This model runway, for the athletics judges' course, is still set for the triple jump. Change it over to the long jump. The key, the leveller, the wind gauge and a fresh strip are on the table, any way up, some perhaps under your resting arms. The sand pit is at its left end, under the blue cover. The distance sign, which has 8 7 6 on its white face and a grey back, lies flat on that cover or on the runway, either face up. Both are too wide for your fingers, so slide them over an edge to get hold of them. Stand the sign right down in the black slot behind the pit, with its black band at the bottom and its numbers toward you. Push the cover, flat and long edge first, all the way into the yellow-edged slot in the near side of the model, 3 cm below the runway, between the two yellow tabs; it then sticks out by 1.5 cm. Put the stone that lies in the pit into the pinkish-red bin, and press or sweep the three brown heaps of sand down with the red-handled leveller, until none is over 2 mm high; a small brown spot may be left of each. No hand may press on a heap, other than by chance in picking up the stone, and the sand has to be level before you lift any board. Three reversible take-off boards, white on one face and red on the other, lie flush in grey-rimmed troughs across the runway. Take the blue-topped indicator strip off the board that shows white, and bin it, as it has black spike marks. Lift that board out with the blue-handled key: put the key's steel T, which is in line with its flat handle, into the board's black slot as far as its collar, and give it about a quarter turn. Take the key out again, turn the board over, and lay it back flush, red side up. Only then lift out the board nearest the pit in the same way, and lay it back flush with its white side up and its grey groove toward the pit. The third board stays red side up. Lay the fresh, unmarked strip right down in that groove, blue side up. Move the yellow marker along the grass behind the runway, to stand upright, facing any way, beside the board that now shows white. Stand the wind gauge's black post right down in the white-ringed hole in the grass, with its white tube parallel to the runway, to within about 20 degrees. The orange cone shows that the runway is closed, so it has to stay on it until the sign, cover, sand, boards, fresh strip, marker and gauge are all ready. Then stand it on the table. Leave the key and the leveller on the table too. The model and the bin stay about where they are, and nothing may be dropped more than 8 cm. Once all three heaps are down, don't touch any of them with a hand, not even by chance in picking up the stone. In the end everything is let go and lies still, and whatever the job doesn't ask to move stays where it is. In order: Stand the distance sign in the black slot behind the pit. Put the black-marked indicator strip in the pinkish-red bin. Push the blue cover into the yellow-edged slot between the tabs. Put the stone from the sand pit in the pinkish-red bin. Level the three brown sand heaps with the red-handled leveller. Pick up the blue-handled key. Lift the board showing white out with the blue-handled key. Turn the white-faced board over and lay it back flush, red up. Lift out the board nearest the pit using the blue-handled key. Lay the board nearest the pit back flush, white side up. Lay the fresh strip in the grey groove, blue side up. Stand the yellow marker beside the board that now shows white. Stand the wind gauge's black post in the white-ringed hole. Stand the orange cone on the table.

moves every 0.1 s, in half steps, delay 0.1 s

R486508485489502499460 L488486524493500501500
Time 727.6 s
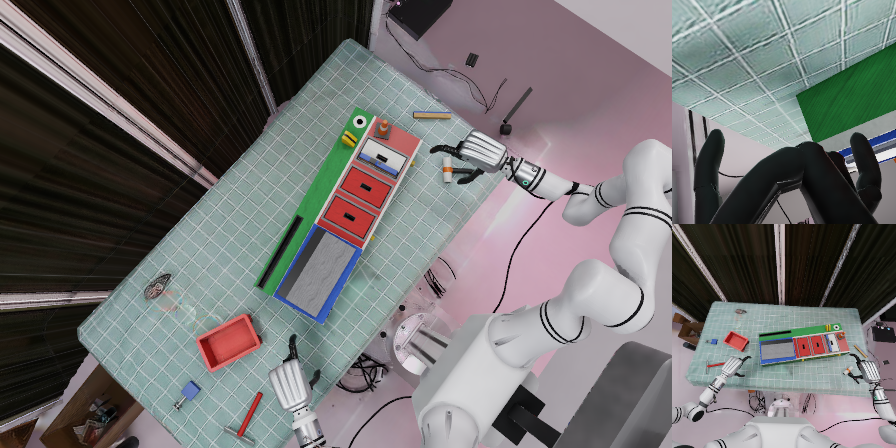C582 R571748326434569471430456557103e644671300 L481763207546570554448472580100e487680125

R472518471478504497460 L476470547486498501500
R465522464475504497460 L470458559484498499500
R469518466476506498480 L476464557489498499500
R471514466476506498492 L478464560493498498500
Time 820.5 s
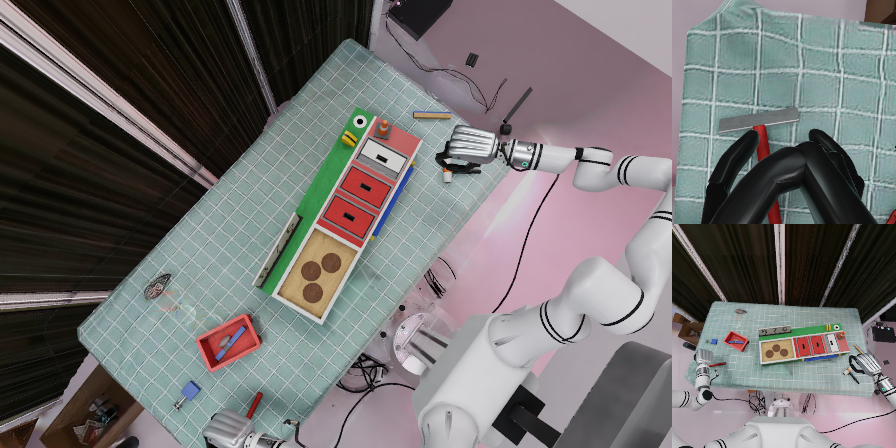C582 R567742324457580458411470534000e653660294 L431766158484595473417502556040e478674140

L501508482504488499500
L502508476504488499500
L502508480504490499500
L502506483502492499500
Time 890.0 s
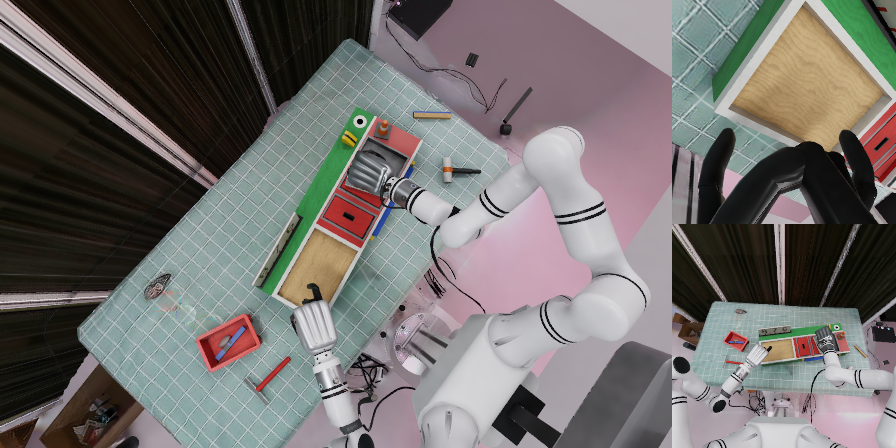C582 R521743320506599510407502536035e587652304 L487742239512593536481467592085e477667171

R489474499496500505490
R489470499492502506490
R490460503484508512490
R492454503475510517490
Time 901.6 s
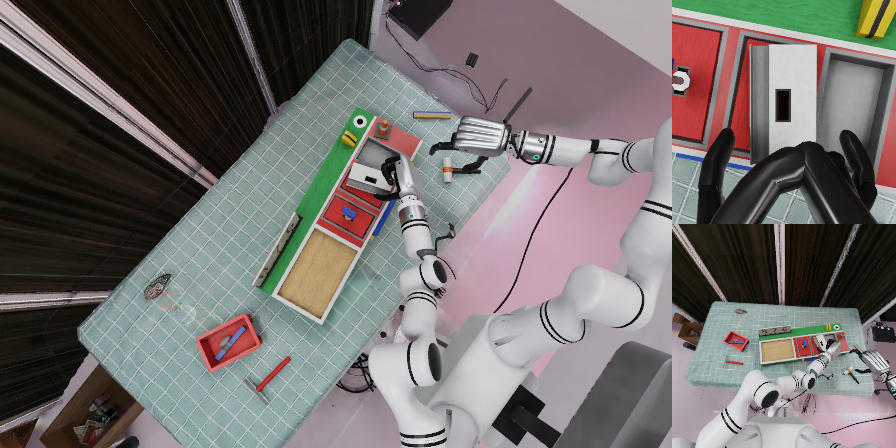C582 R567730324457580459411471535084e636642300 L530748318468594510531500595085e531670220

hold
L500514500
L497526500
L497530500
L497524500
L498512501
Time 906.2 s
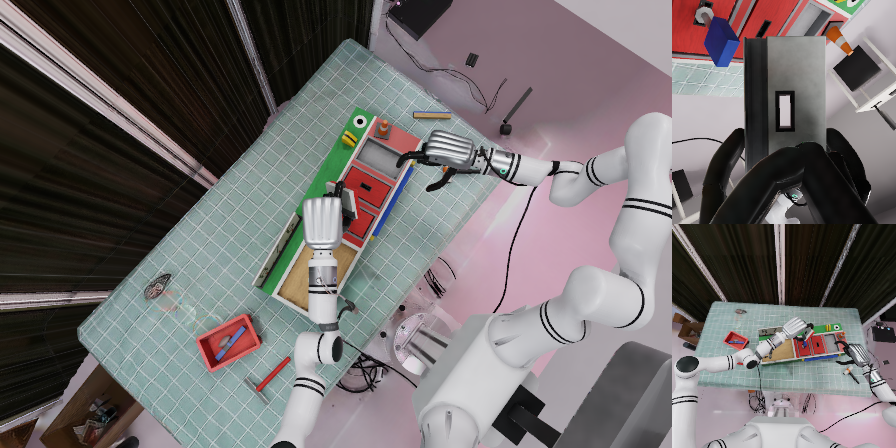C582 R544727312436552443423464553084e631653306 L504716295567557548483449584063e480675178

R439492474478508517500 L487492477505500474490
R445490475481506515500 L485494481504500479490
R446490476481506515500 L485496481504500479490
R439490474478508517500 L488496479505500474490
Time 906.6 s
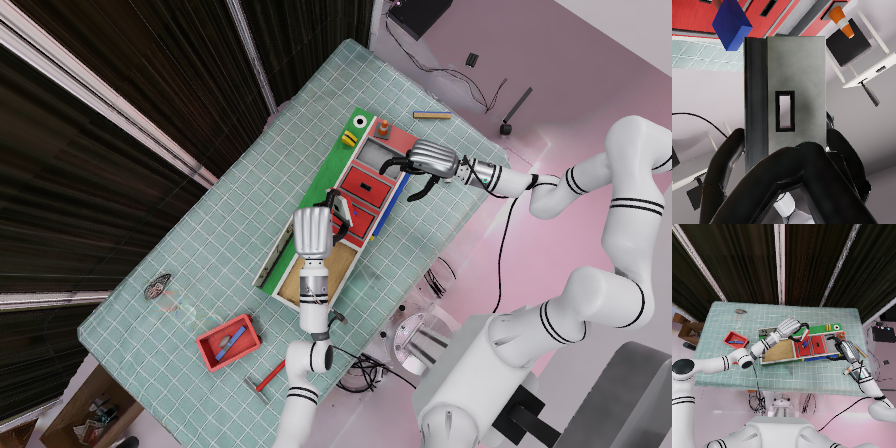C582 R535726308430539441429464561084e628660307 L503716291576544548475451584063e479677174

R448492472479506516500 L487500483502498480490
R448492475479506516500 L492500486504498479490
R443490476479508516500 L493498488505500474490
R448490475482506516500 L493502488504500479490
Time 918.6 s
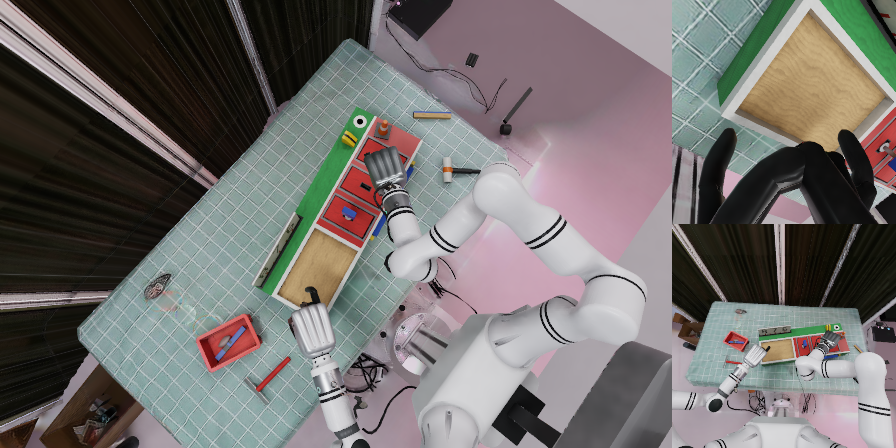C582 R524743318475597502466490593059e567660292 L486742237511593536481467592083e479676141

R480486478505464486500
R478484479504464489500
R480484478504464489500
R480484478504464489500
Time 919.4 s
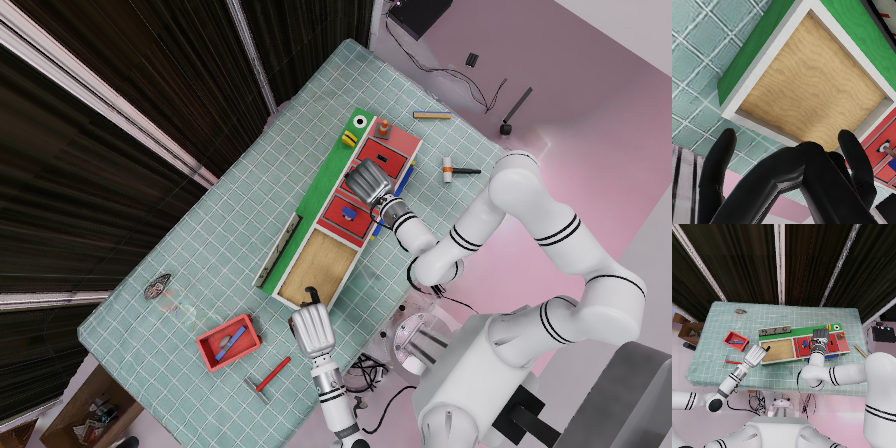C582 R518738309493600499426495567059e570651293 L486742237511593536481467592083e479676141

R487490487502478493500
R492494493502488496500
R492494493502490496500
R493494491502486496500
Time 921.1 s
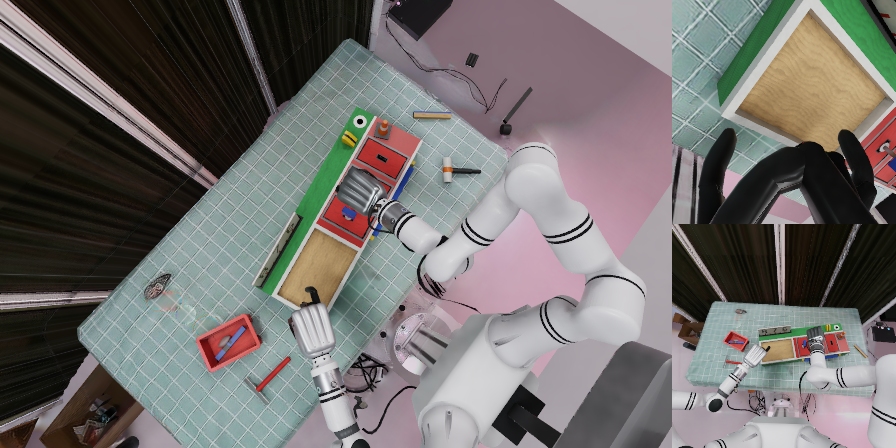C582 R514736305500600501412499548059e572646293 L486742237511593536481467592083e479676141

R474530460
R481526472
R485524481
R488524481
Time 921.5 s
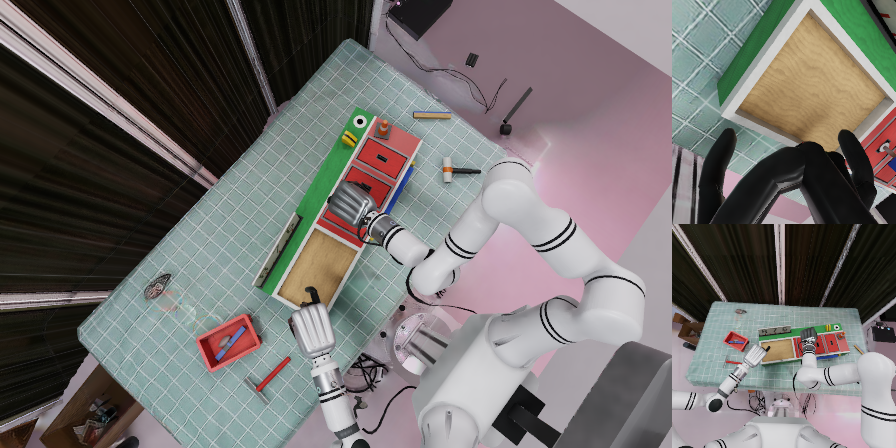C582 R509741299500600501412500548059e566651289 L486742237511593536481467592083e479676141

R490520487
R494512492
R498510497
R500512500
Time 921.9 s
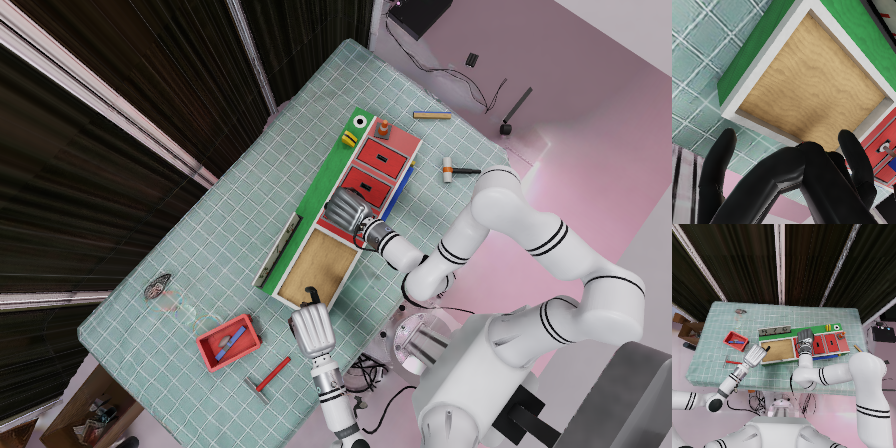C582 R508745296500600501412500548059e563654288 L486742237511593536481467592083e479676141

R500516500
R500518500
R502518499
R502514499
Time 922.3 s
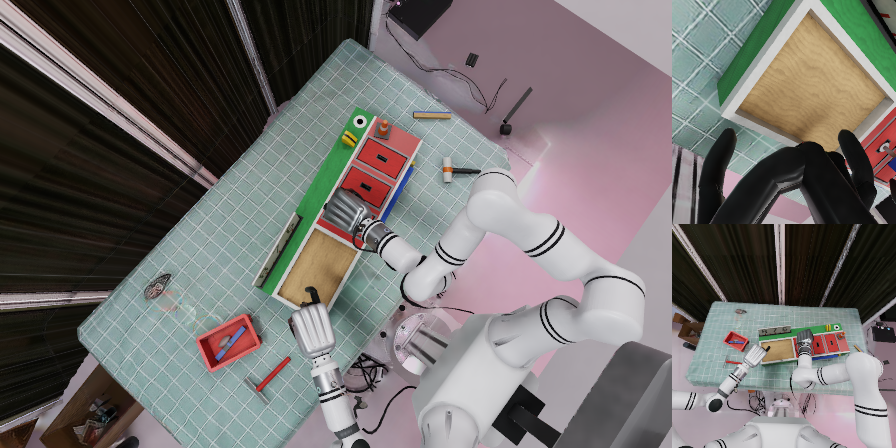C582 R507747296500600501412500548059e563656287 L486742237511593536481467592083e479676141

R501506502500502500460
R501502502500502500460
R503502500500500500471
R502502499500500500473
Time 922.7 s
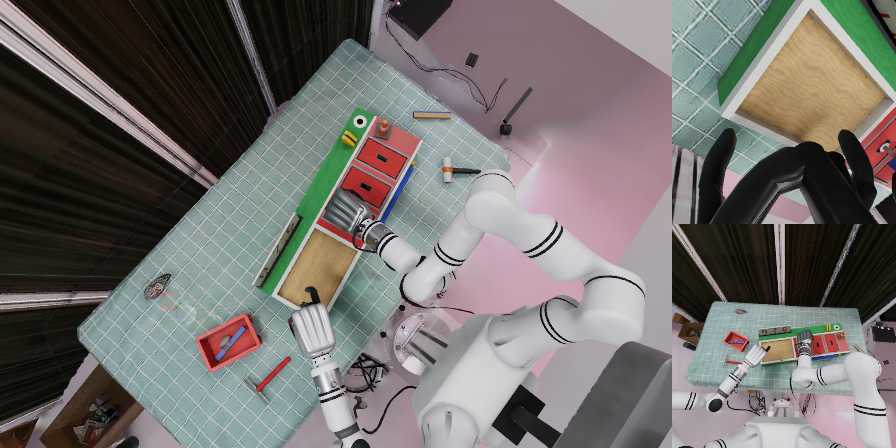C582 R507748296500600501412500548034e562657287 L486742237511593536481467592083e479676141

R500502500500500500473
R500502500500500500472
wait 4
R502502499500492500490
R502502499500486500490
R502502499499476498490
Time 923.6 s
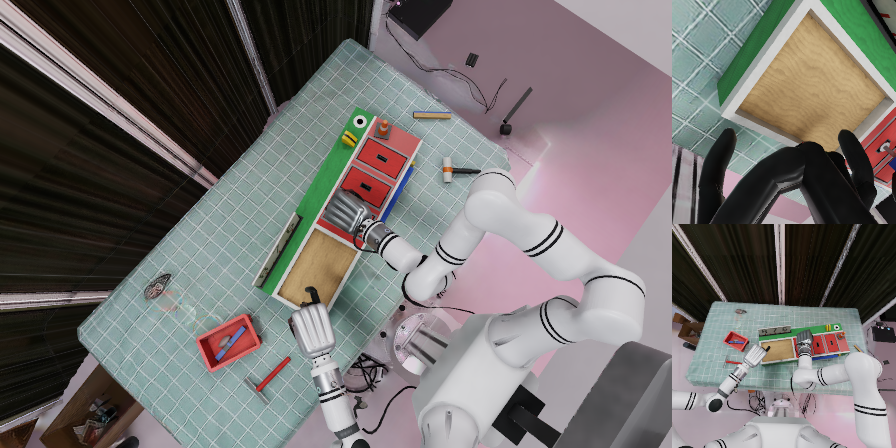C582 R507748296500600502411499545034e563657288 L486742237511593536481467592083e479676141

R502502499499468498490
R503502500499464498490
R503502500499464498490
R503502500499464498490
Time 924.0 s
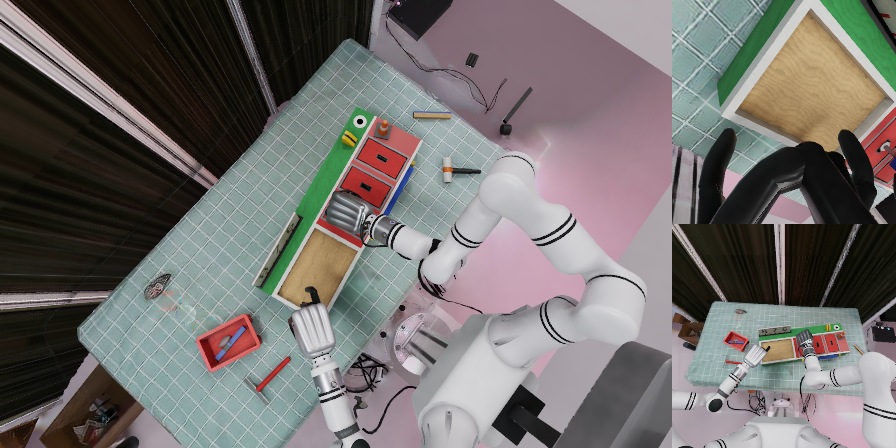C582 R507748296500600501403499525034e570654294 L486742237511593536481467592083e479676141

R502502499499464498490
R503502498500464500490
R503502498500464500490
R503502498499464498490
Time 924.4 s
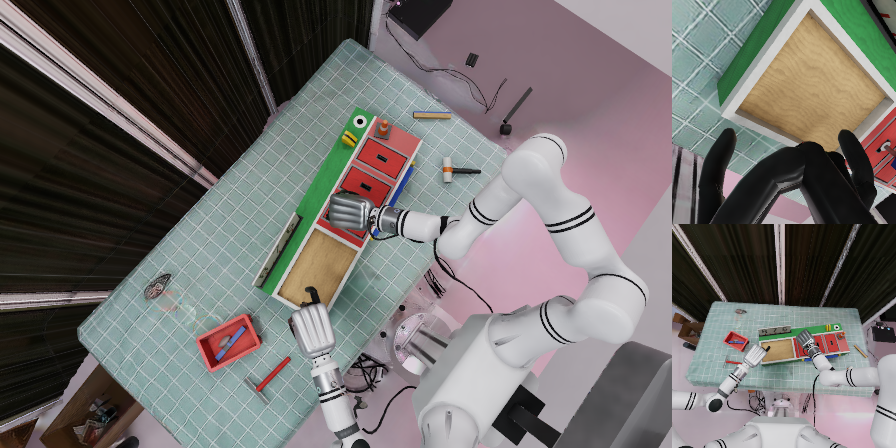C582 R507748296499600501400499497034e582652301 L486742237511593536481467592083e479676141

R503502500500462497490
R503502500502462499490
R504502499502464499490
R506502501502468499490
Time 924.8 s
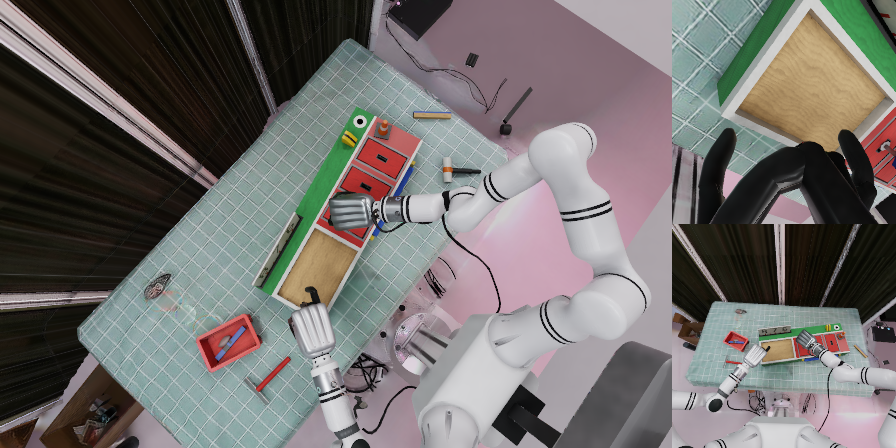C582 R507748296499600500404498472034e593654306 L486742237511593536481467592083e479676141

R504502502503472498490
R502502503504478499490
R502502503504484499490
R502502503504486499490
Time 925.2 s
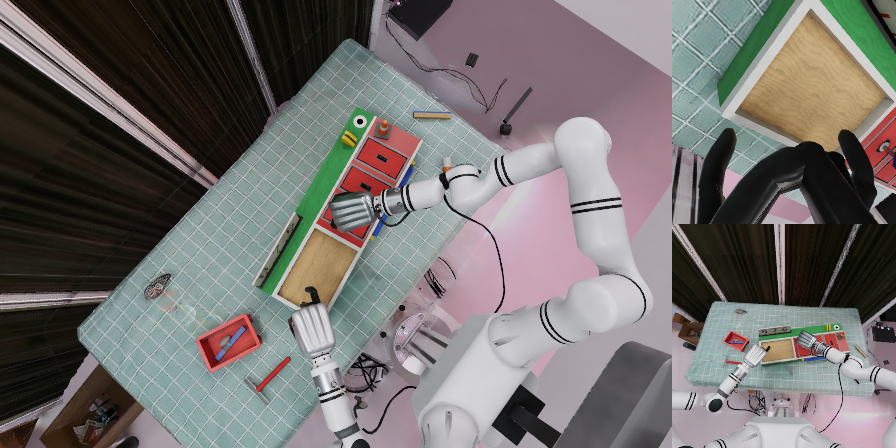C582 R508748295499600499409499459034e602659309 L486742237511593536481467592083e479676141

R501502504506486501490
R501502504508474501490
R501502504504470499490
R502502503508462501490
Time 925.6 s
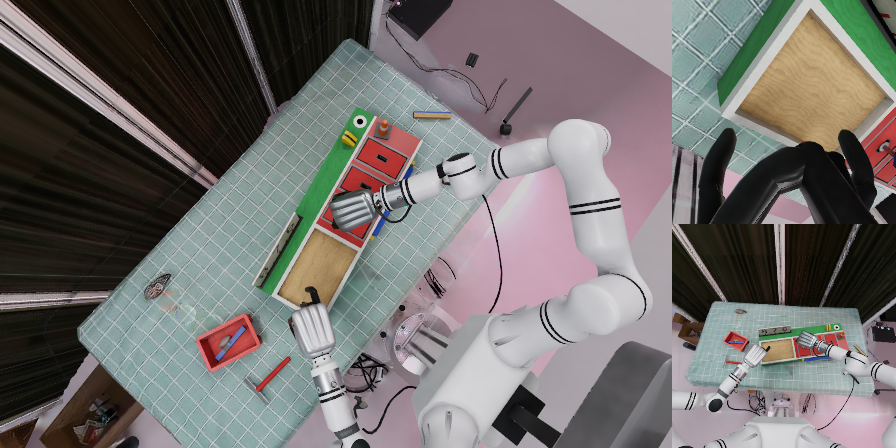C582 R507748295499600497413498450034e598656308 L486742237511593536481467592083e479676141

R502502503506462501490
R502502503504462499490
R501502502506462501490
R501502502504464502490
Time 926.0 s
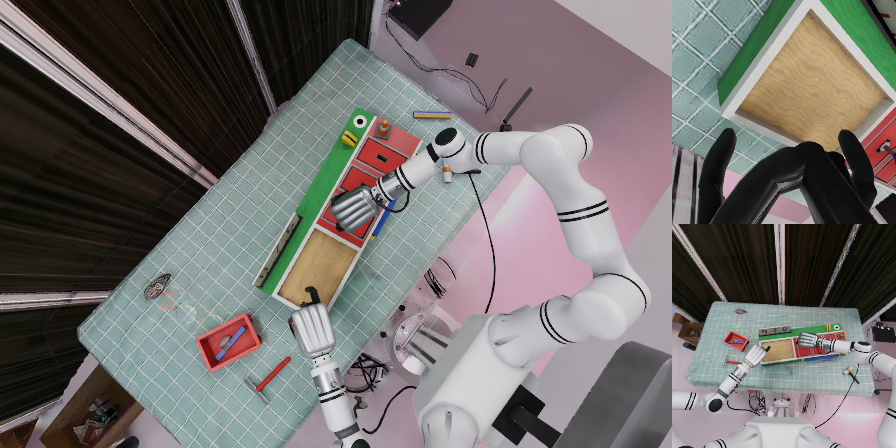C582 R508748296499600499429498430034e589655305 L486742237511593536481467592083e479676141

R500502500503466500490
R500502500503476500490
R500502500503482500490
R503502500502492499490
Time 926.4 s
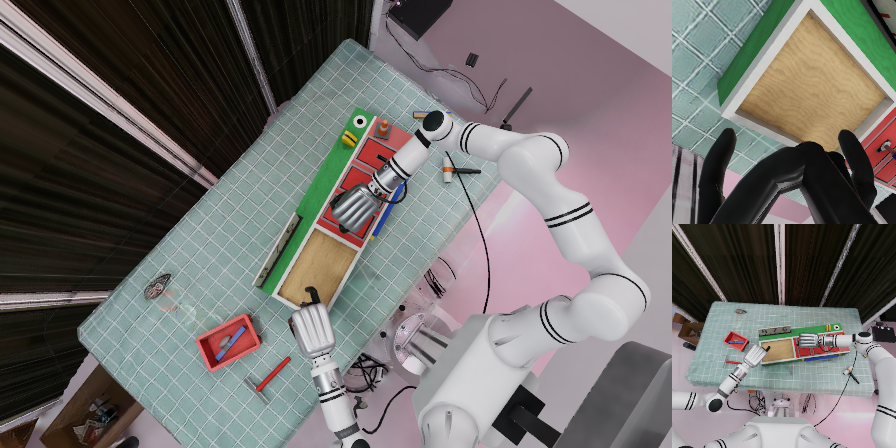C582 R508748296499600499443499418034e583660304 L486742237511593536481467592083e479676141

hold
hold
hold
hold
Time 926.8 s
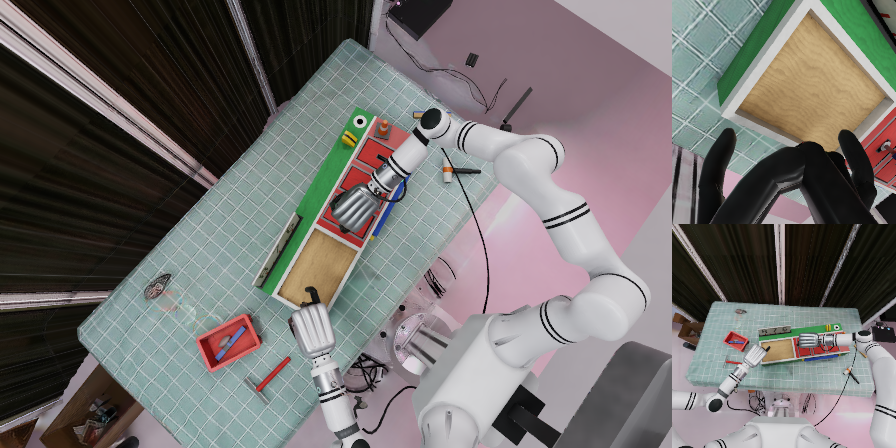C582 R508748296499600500445499416034e582661303 L486742237511593536481467592083e479676141

R501490502
R501480502
R498470501
R494466502
R492456503
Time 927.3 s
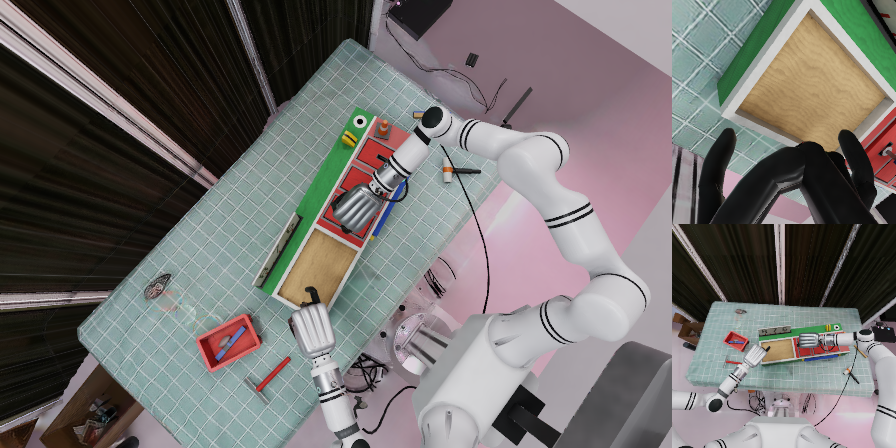C582 R509745295500600500446500416034e583657303 L486742237511593536481467592083e479676141

R492446503
R498446514
R506452524
R517470548
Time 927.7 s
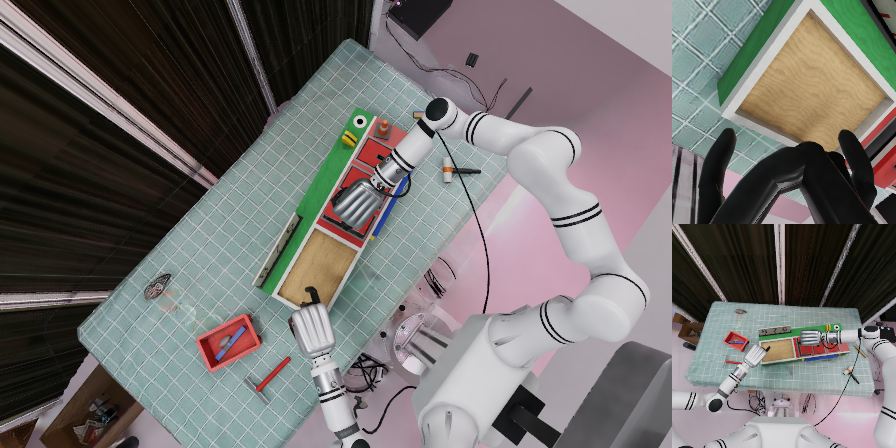C582 R509737297500600500445500416034e584653303 L486742237511593536481467592083e479676141

R525484562
R518496539
R516496531
R517494538
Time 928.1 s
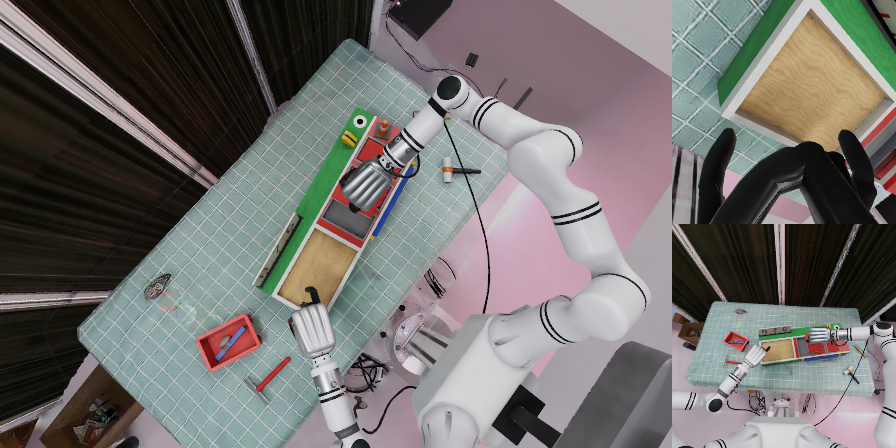C582 R514735307500600501445501416034e586656304 L486742237511593536481467592083e479676141

R519498541
R510512520
R503518510
R504522505
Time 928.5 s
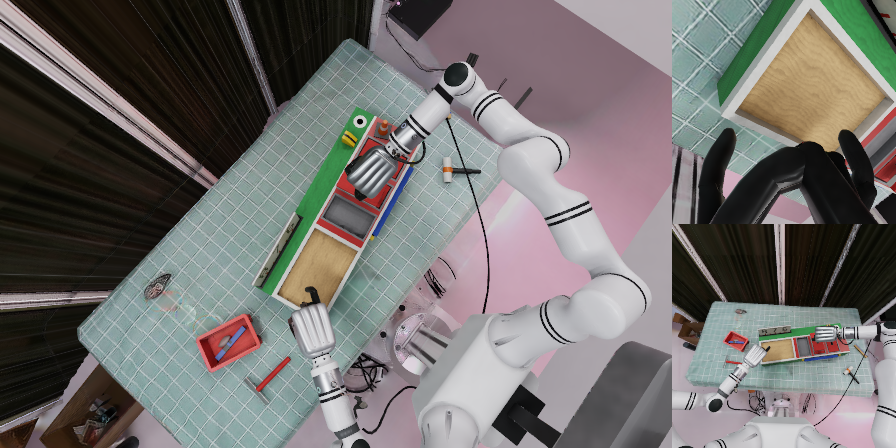C582 R517738314500600501445501416034e585666305 L486742237511593536481467592083e479676141

R500508503
R496506498e495532494
R495508496
R496510498e495532494
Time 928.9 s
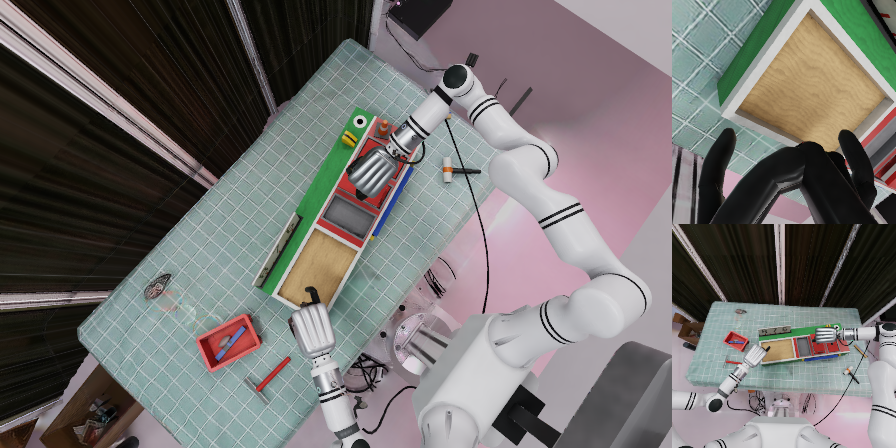C582 R517740314500600501445501416034e585672304 L486742237511593536481467592084e479676141

R496506498e497530492
R496506498
R496508498e498526494
R496506498
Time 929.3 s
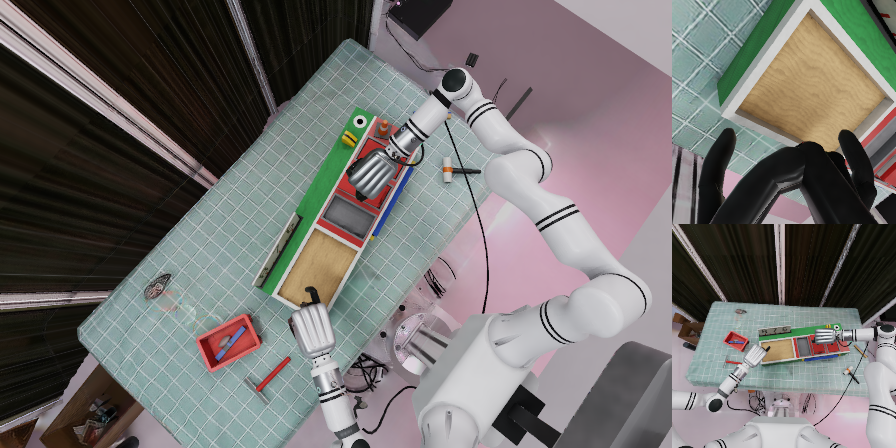C582 R517743315500600501445501416034e584676303 L486742237511593536481467592084e479676141

R496502498
hold
hold
hold
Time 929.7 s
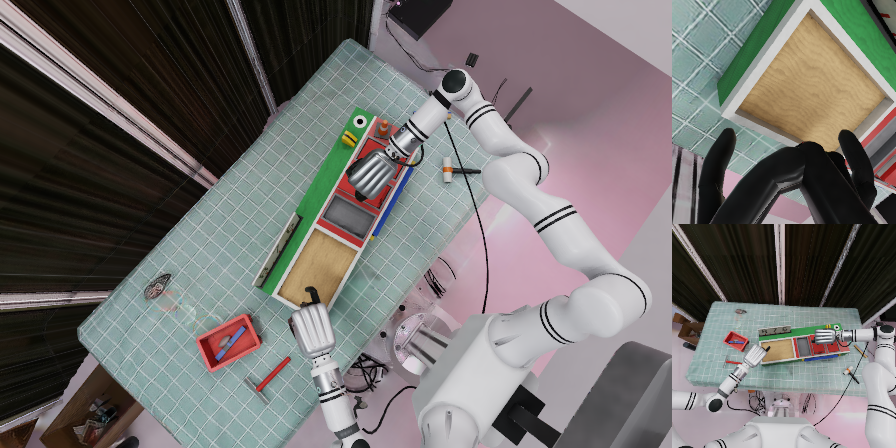C582 R517743314499600501445500416034e584677303 L486742237511593536481467592084e479676141

hold
R498502497498504501490
R499502498498508501490
R499502498500508500490
R500500500502508499490
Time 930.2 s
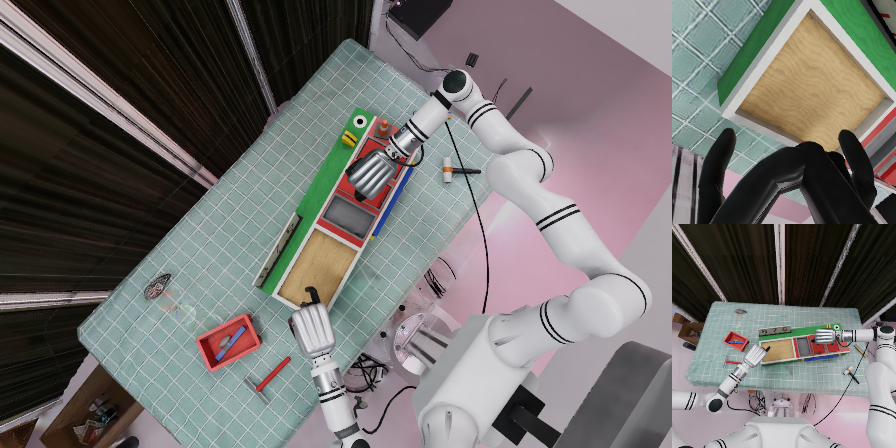C582 R517743314498600500443499418034e585675304 L486742237511593536481467592084e479676141

R500500500502506499490
R500502500500504500490
R500502500500508500490
R500502500500514500490
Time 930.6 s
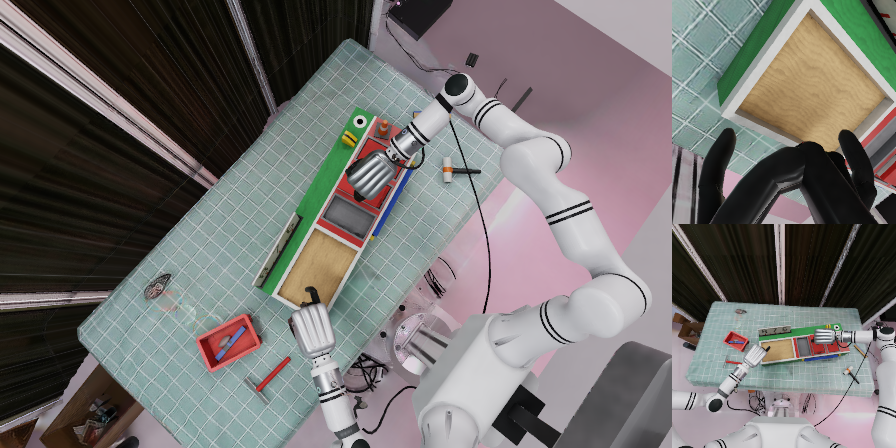C582 R517743314499600501440500420034e589665306 L486742237511593536481467592084e479676141

R498502501500518500490
R498500501500518500490
R500500503500522500490
R500502503499524498490
